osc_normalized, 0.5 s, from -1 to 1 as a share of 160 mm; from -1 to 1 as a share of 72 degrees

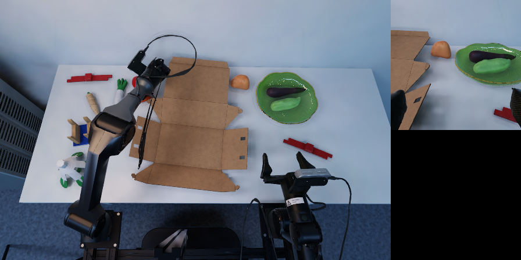R 181 -288 166, 97 4 -25, 4 -100 0, 100. L 523 183 41, 32 36 -88, -84 53 -9, 99. Camera -2 -2 863, 36 -2 -93, -1 -100 2

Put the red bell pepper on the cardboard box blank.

[0.000, 0.000, 0.000, 0.000, 0.000, 0.000, -1.00, -0.009, -0.005, -0.004, 0.002, 0.002, 0.000, 0.11]
